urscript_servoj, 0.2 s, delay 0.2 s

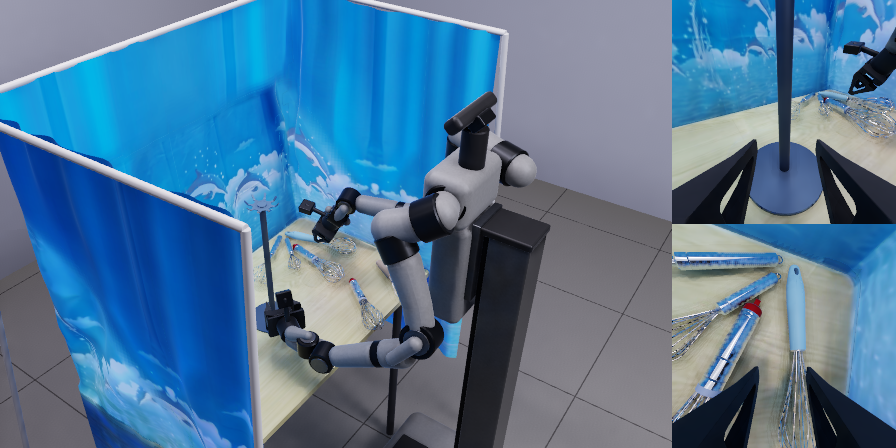R joints -4 3 -12 -88 -7 58 5, 552 -170 74, 56 -14 -82, 16 -95 28, 44. L joints 32 18 12 -99 16 -23 -48, 417 200 110, 83 -56 -1, -56 -83 4, 55. Camera -577 1290 1378, 49 -67 -56, -81 -59 0
servoj([-0.0669, 0.0578, -0.2085, -1.5337, -0.1196, 1.0188, 0.0891]) # right
rq_move(131) # right
servoj([0.5651, 0.3189, 0.2037, -1.7294, 0.2830, -0.4041, -0.8339]) # left
rq_move(100) # left

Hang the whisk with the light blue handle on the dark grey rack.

servoj([-0.1483, 0.0427, -0.1572, -1.3288, -0.1477, 0.9375, 0.0281]) # right
rq_move(133) # right
servoj([0.4970, 0.2777, 0.1663, -1.6765, 0.2391, -0.3956, -0.7986]) # left
rq_move(138) # left
